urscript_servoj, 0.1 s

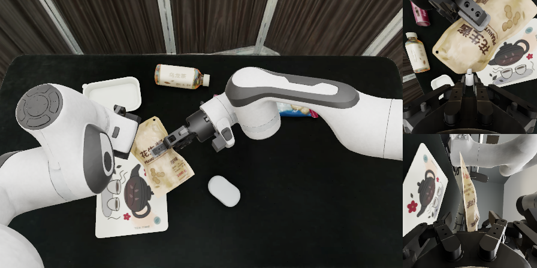R joints -49 68 69 -126 19 124 95, 367 110 171, -57 81 -14, -21 1 98, 74. L joints 19 -25 -29 -162 -29 151 75, 404 203 191, 24 -7 -97, -93 25 -25, 15. Camera 157 -9 857, 37 2 -93, 5 -100 0
servoj([-0.8515, 1.1851, 1.2062, -2.1915, 0.3257, 2.1724, 1.6632]) # right
rq_move(33) # right
servoj([0.3376, -0.4432, -0.5140, -2.8343, -0.5094, 2.6438, 1.3095]) # left
rq_move(209) # left

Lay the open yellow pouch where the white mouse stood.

servoj([-0.8547, 1.1876, 1.2117, -2.1953, 0.3297, 2.1791, 1.6591]) # right
rq_move(255) # left
